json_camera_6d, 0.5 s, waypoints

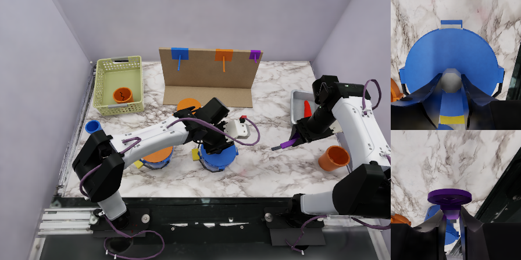R 344 36 756, 6 48 87, 23 84 -48, 18. L 85 62 796, 59 32 74, 13 87 -48, 26. Camera 852, 0 -49 -87
{"right": {"position": [0.344, 0.036, 0.756], "rotation": [0.971, -0.228, 0.064, 0.230, 0.844, -0.484], "gripper": 0.018}, "left": {"position": [0.085, 0.062, 0.796], "rotation": [0.793, -0.385, -0.472, 0.132, 0.865, -0.484], "gripper": 0.026}}

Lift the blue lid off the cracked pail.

{"right": {"position": [0.344, 0.036, 0.756], "rotation": [0.969, -0.235, 0.076, 0.242, 0.842, -0.483], "gripper": 0.000}, "left": {"position": [0.085, 0.048, 0.769], "rotation": [0.789, -0.392, -0.473, 0.137, 0.863, -0.486], "gripper": 0.000}}
